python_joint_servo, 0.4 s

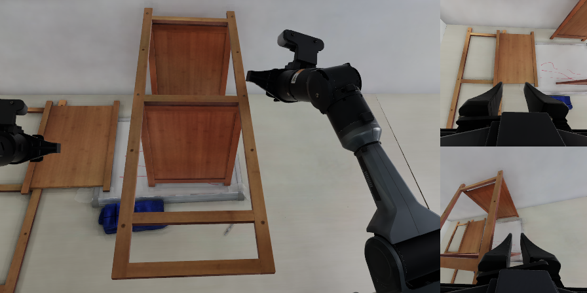R joints 15 87 -92 0 53 21, 415 -184 353, 70 18 -69, -2 -96 -27, 15. L joints 10 79 -58 -12 40 14, 353 333 214, 56 0 -83, -1 -100 -1, 42. Camera -122 1 860, 59 -10 -80, -6 -99 8
right.servo_j([0.267, 1.527, -1.613, -0.003, 0.921, 0.374])
right.gripper.move(0.015)
left.servo_j([0.175, 1.377, -1.013, -0.212, 0.697, 0.248])
left.gripper.move(0.042)

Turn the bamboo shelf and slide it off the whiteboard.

right.servo_j([0.485, 1.700, -1.858, -0.421, 0.935, 0.590])
right.gripper.move(0.016)
